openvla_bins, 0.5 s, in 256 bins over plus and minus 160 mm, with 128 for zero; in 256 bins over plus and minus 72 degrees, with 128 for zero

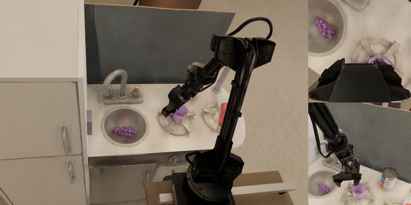R 55 22 866, -36 44 82, 69 -47 55, 51. Camera 763, 17 -61 -78

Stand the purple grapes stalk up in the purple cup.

65 153 137 148 85 95 255
